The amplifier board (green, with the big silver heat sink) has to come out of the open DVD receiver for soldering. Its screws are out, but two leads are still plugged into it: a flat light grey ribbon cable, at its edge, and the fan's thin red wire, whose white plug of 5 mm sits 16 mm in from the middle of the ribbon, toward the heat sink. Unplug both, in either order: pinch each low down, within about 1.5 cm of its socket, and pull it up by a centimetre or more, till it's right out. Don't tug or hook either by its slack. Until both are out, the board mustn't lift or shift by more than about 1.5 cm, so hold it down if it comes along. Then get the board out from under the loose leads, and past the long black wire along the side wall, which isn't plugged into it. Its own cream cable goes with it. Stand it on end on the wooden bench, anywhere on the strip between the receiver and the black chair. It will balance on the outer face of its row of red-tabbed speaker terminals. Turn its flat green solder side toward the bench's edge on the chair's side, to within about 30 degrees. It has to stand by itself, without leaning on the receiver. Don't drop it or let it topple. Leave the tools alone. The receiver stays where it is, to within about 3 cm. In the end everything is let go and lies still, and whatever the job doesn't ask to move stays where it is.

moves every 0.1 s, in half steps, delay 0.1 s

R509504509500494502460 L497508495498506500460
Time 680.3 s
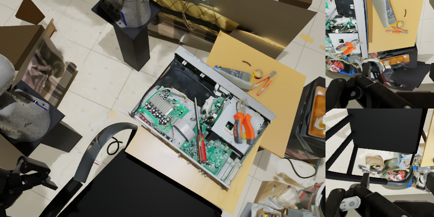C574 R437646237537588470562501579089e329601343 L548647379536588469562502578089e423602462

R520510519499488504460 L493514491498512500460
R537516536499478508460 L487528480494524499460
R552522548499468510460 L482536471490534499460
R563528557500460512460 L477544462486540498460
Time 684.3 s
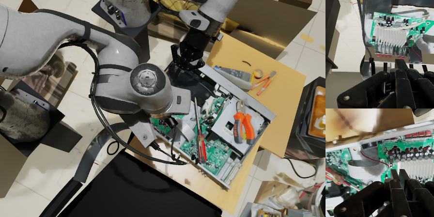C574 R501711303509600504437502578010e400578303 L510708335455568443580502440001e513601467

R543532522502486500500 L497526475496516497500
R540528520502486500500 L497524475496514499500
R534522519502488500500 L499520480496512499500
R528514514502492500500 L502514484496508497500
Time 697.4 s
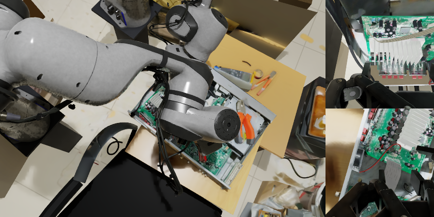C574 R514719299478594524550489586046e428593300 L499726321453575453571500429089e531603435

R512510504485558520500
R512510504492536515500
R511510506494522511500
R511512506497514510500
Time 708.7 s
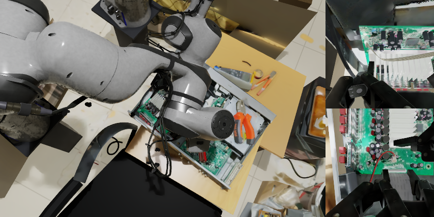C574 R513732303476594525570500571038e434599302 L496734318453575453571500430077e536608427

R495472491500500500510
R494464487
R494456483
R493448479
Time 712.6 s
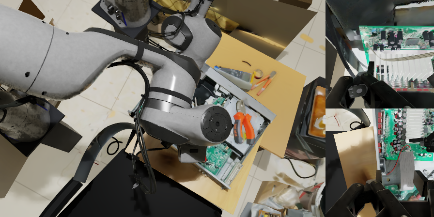C574 R505702289482597516569501572065e413584300 L496734318453575453571500430077e536608427

R461446464492498487525 L507492509
R459448464492498487515 L510488514508496501490
R457446460492498487505 L514484518510494499490
R452442455490498484500 L517480521514492498490
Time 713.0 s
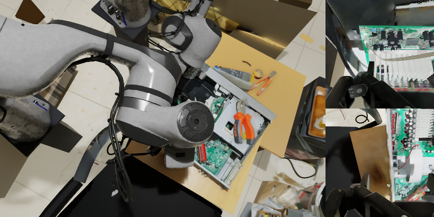C574 R499693283487599511568500573090e401579300 L496734318453575453572501431077e536607428

R461452462492500487500 L517482521512494498490
R457450462492500487500 L519478521516492500490
R453448461490498484500 L520476519518488505490
R448442454488498484500 L520472519521486507490
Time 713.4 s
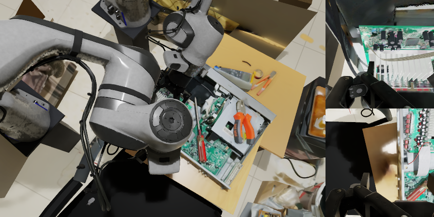C574 R493685277492600506568501574090e389576300 L498732320454576454575505434077e533604429

R457454464492498487500 L518476517517488506490
R453452463492498485500 L515478508517488510490
R449452460490498482500 L512478500514486518490
R442450453488496482500 L511476493513482524490
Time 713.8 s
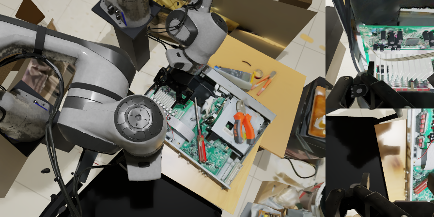C574 R487678271497600501567501574090e378575300 L500730321454577457578512438077e530601430

R453460463492498485500 L511478491509486520490
R448458464492496485500 L506474489509486523490
R447458462490494482500 L498470486510486528490
R440454455488494482500 L494468485512486532490
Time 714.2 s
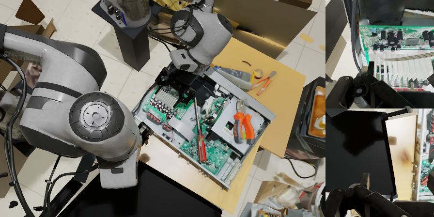C574 R479671265504600495567501574090e365575302 L501728322450576458580522445077e530601431

R451462463490494484500 L494472487508488527490
R447462462490492482500 L489468492512490526490
R445460460490490482500 L484464498516492529490
R438458455489488480500 L479460503520492531490
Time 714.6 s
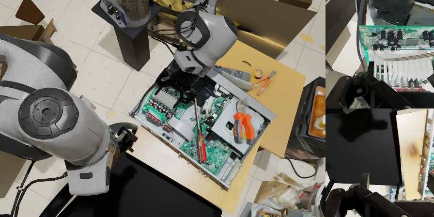C574 R470665259510599489568501574090e352578304 L500726321444572459580534450077e531602432

R449466462492490485500 L484464502517494525490
R445464464490490482500 L483458504517496523490
R443462462488488482500 L483448508521496523490
R436460455486488482500 L480438509523496523490
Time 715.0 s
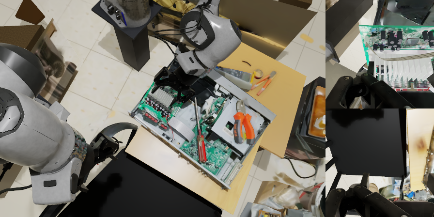C574 R461659253518597483567501574090e338584309 L496722322435567464575549456077e530602433

R449466462490488484500 L489448509520496517490
R445466464490488484500 L491440509518496515490
R441464461488488484500 L488434510518494515490
R434462454486488482500 L486422510518492515490
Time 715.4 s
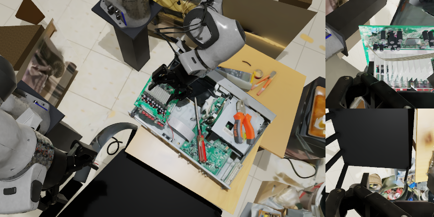C574 R453655248524595478566501575090e329590314 L493716323431565468572558461077e528600434

R450470465490490484500 L493438509515494510490
R452470467490490484500 L493428509513492510490
R452470467490488486500 L489418507514488512490
R458472468490488488500 L487418506512488512490
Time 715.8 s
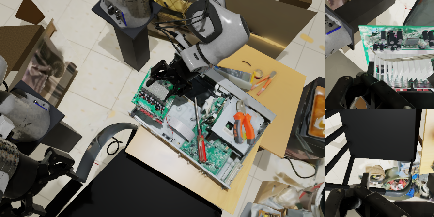C574 R443650242531591473565501576090e320599320 L492706323428562469570564468077e523596439

R462476470491490489500 L487412504516480514490
R467478475493490491500 L486410500522474517490
R476484481495490493500 L486424500520478517490
R486490486497490495500 L487434494524474519490
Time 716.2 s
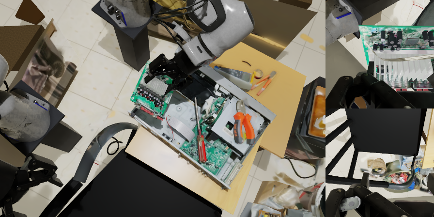C574 R437647238535589470565501576090e315605323 L491693322428560465569570480077e518593444

R493494489496490497500 L488442488527470524490
R499496492498492500500 L489452480531466527490
R501496490498492500500 L491460477532464529490
R501496490498492500500 L496472473532464529490
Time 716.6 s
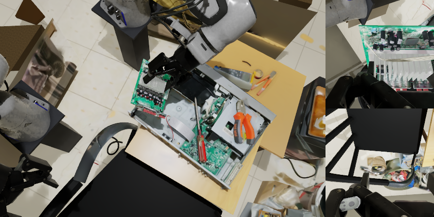C574 R436646238536588469564501577090e314607324 L490687319428557461563578497077e515592446

R501496490498492500500 L501478468532462529490
R501496490498494500500e498500488 L504484460533462527490
R501496492e498500488 L504488454533462527490
R503496494 L503490448533462525490
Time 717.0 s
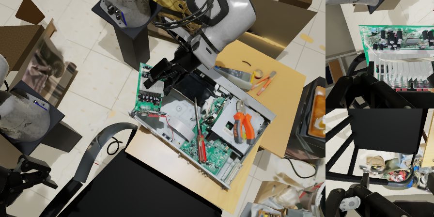C574 R436646237537588469562502578090e314607324 L490685316428553456549585521077e514590444

R504494501 L504494444533462525490
R506494501 L504496440533462527490
R506496503 L506498440533462527490
R504496501 L507496438533460527490
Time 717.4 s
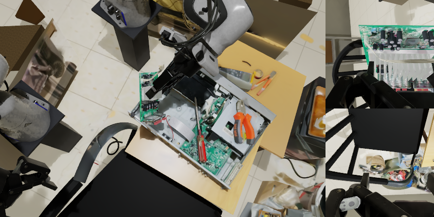C574 R436646237537588469561502579090e313607323 L491685309430551450529584545077e513588439

L507496436531460527490
L505494434531460527490
L505494434531460527490
L506494432531460525490
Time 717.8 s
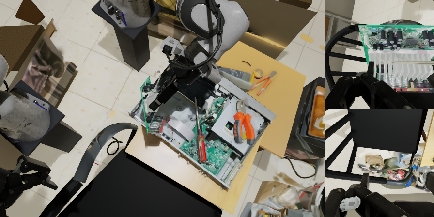C574 R437646237538587469561502579090e313607323 L491686303433550445510580560077e513587434

L506494432531460525490
L506494432531462525490
L506494432529460524490
L508494432529460524490
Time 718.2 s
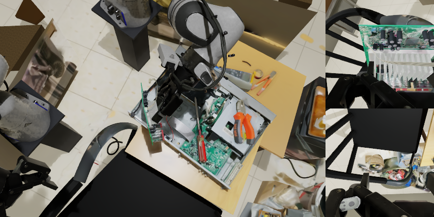C574 R437646237538587469561502579090e313607323 L491687294439551440485567572077e511586426

L508494432529460524490
Re495502489 L507496434529460524490
Re495502489 L507496434529460524490
L507500436529460522490
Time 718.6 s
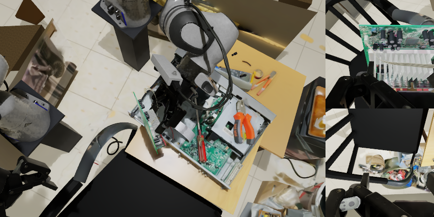C574 R437646237537588469562502579090e313607322 L491688288443552436465554576077e510585420

L509502437529460522490
L509508437529460522490
L509510437527458522490
L509522439527458524490
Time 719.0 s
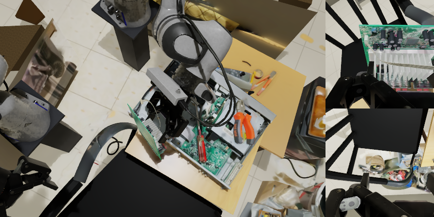C574 R437646237537588469562501579090e313607321 L492691282449556435444536575077e508585413

L508530441527458524490
L508546447525460524490
L505556448521464523490
L504540456512474518490
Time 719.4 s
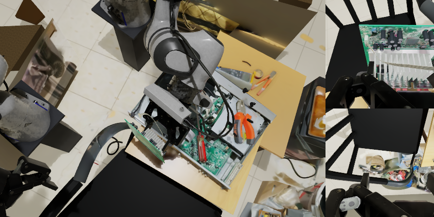C574 R437646237537588469562502579090e313607321 L492699277456562435427518566077e509587405

L504540460508478517490
L507534463506480515490
L509532463504482513490
L507520465503486508490e553552479
